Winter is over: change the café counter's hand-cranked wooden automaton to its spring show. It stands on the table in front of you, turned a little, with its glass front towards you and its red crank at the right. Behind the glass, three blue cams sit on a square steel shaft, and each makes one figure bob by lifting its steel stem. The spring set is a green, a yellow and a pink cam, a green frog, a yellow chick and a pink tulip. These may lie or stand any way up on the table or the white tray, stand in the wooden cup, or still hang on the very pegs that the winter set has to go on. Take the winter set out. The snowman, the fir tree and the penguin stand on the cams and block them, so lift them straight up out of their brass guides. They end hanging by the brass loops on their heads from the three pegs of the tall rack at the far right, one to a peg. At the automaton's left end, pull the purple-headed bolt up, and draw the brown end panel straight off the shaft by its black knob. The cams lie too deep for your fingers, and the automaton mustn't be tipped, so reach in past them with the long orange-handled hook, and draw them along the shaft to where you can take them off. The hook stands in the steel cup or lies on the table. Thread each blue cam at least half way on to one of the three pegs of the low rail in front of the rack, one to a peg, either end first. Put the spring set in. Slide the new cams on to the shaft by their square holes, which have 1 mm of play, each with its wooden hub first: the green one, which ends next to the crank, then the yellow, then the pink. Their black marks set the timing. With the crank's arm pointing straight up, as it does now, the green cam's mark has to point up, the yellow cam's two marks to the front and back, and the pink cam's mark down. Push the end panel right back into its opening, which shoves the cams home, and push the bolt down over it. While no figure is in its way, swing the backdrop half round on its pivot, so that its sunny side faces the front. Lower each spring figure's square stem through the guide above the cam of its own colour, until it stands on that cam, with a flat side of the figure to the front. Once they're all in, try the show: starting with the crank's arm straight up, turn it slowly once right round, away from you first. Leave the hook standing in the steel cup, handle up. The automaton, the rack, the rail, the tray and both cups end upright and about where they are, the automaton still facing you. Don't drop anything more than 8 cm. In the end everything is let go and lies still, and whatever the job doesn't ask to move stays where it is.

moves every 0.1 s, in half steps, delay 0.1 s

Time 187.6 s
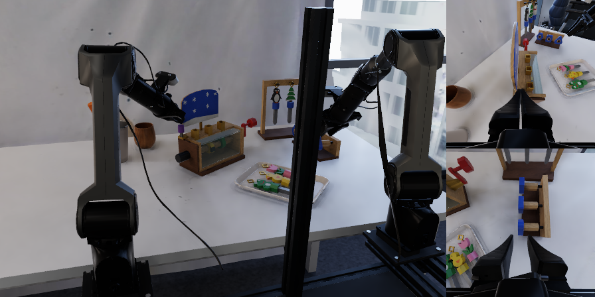C523 R577607531472585546592510537027 L466589518555564554570499429000

L505522497
L505524497
L504522499
L504522499
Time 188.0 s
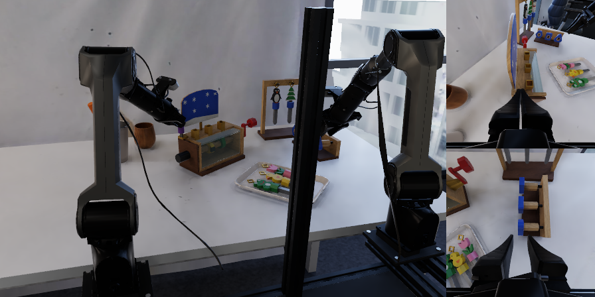C523 R577607531472585546592510537027 L467593517556564553569499428000

L505520497
L505518497
L503512497
L503508497
